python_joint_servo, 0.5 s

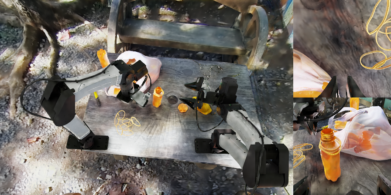R joints 3 51 16 5 -63 -26, 210 -148 163, 34 91 -22, 94 -35 -2, 76. L joints -46 91 68 -66 0 71, 195 111 103, 1 -1 -100, -89 45 -2, 13. Camera -189 11 878, 46 2 -89, 3 -100 -1
right.servo_j([0.054, 0.891, 0.286, 0.084, -1.106, -0.451])
right.gripper.move(0.076)
left.servo_j([-0.795, 1.590, 1.190, -1.153, 0.000, 1.235])
left.gripper.move(0.013)

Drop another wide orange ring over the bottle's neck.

right.gripper.move(0.075)
left.servo_j([-0.720, 1.532, 0.889, -0.953, -0.003, 1.273])
left.gripper.move(0.012)
